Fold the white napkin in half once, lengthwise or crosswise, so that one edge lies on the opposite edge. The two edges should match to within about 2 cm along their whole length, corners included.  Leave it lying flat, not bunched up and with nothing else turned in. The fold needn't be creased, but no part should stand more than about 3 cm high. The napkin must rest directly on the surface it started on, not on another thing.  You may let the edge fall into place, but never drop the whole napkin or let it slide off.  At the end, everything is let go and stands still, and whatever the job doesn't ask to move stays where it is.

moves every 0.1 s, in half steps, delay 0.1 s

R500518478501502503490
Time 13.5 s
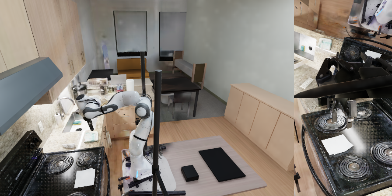C525 R377709538504596526546521414087e494639506

R501538453501504503490
R500556433502506505492
R500550437502506505500
R502552434501506507490
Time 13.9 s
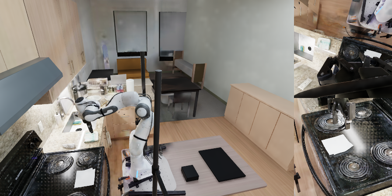C525 R377714533504596527545522413077e494639505

R503552432501508507490
R504558426500508509492
R505546437498508508500
R506548436498508508490
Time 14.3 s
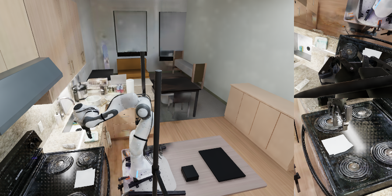C525 R376722523503596529542525413067e494639504

R505550433498508508490
R505558424498510508493
R505548437499508506500
R506550436499508506490
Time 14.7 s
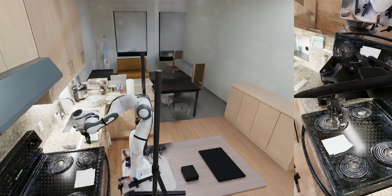C525 R377729514502596529539526412057e493639503

R502554434499508506490
R502560425498510508491
R502550438497508505500
R503552437497508505490
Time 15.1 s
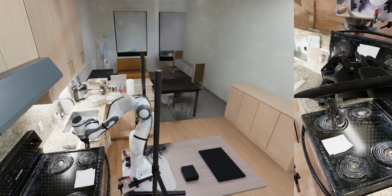C525 R377737505500595530536528411047e492638502

R502554434499510506490
R502560425499510506492
R503550437500508504500
R503552437498508504491
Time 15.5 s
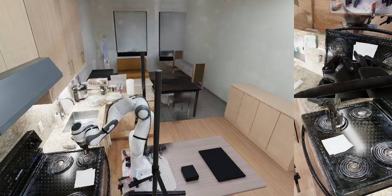C525 R377744496499595531533530410037e488638501

R502554434497510505491
R501560427499510506493
R504550439500508504500
R503552437500508504500
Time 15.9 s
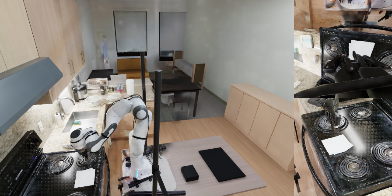C525 R377752486498595531530531410028e483637499

R501554436500508504500
R499558430499510506500
R499548444500508504500
R497550443502508505500
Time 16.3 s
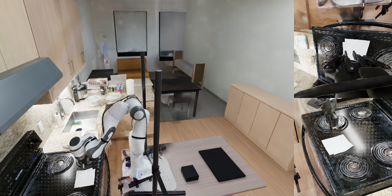C525 R378760477497595531526531409028e477637496

R495550439504508506500
R491552433504508506500
R489544441504506506500
R489540447502506505500
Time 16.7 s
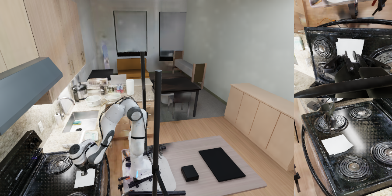C525 R379767468496595532523532408028e470638493

R487536455502506505500
R487530460503504504500
R487526464503504504500
R487522469503504504500
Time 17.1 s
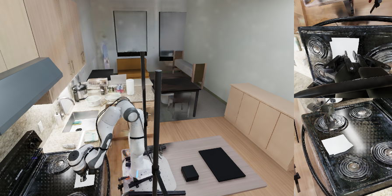C525 R379773462496595532521532408028e464639491

R487518473502504505500
R489514477
R490512479
R490512479
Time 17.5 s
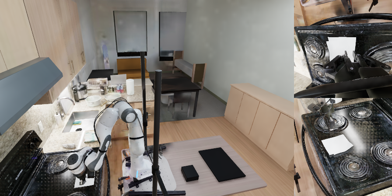C525 R379776458496594533519533408028e460640489

R490512479
R491508482
R491506487
R491502491
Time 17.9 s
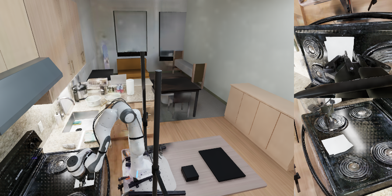C525 R379777456495594533519533407028e458640489

R490500493
R491498496
R491498496
R494500495
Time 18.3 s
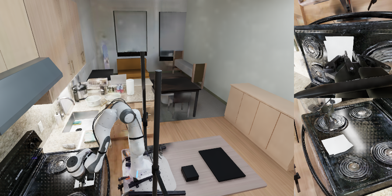C525 R378777456495594533519533408028e458640488

R496500496
hold
hold
hold
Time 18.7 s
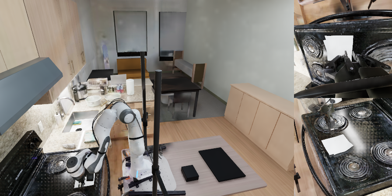C525 R378777455494594533518534408028e457641488

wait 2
R499504502
R497510501
R496514500
R493518496
R491520496500498500500
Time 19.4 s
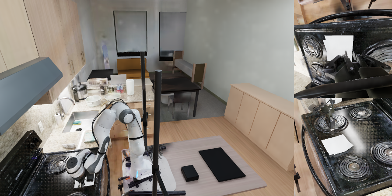C525 R377778455494594534518534408028e456641488

R491518496
R493520496
R493520496
R494518499
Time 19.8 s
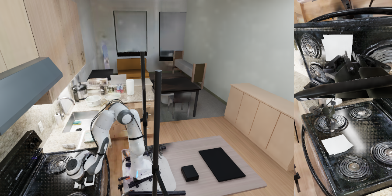C525 R377781454494594534519535408028e453642487

R494518499
R494520499
R493518501
R495516502
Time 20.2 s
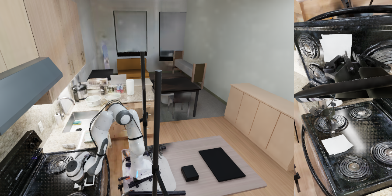C525 R376784454494594534519535408028e451643486

R494514504
R494514504
R494514504
R496514504
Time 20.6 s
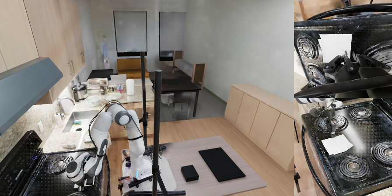C525 R376785454494594534519535408028e450643486

R496514504
R498516504
R498520504
R498524504
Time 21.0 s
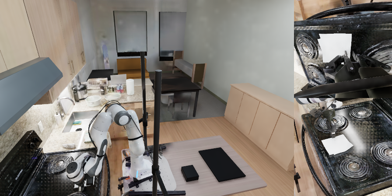C525 R376786454493594534519535408028e449643486

R500526504
R500530504
R503534504
R500500500500500500500
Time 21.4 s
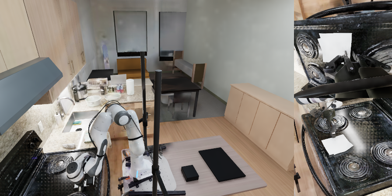C525 R375786454492594534519535408028e449643486

hold
hold
hold
R499502502500500500486
R499504502500500500486
